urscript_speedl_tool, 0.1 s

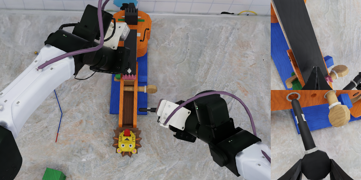R 118 738 323, -45 66 61, 34 -50 80, 35. L -10 679 435, 53 79 31, 83 -43 -35, 0. Camera 841, 2 88 47, 100 -2 0

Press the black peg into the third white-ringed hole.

speedl(in_tool([0.000, 0.000, 0.000, 0.00, 0.00, 0.00]), a=5) # right
rq_move(255) # right
speedl(in_tool([0.000, 0.000, 0.000, 0.00, 0.00, 0.00]), a=5) # left
rq_move(255) # left
